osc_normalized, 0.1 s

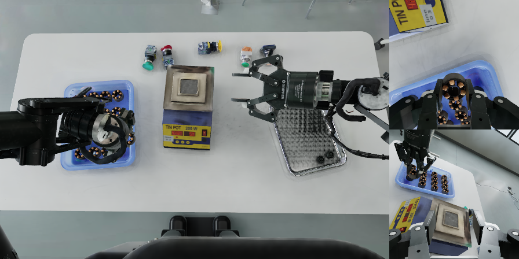R 405 -72 272, 22 89 -39, 89 -2 45, 50. L 325 205 109, 14 -3 -99, -94 31 -15, 34. Camera 135 1 859, 28 3 -96, 2 -100 -3

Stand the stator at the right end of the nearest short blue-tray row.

[-0.003, -0.026, 0.008, 0.000, 0.000, 0.000, -0.16, -0.020, 0.046, -0.072, -0.003, 0.041, 0.093, 0.50]
